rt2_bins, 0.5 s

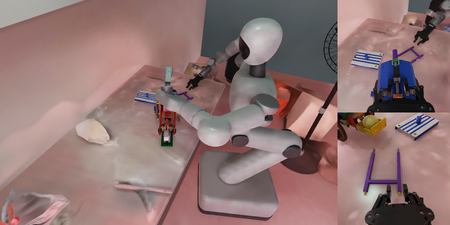R 342 -427 50, 67 53 -52, 63 -78 1, 26. L 469 -80 255, 6 -86 -51, -100 -7 0, 24. Camera 349 975 1016, 8 -74 -66, -99 -11 0

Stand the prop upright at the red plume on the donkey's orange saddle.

0 122 118 125 132 125 121 164 128 128 128 128 128 128 169
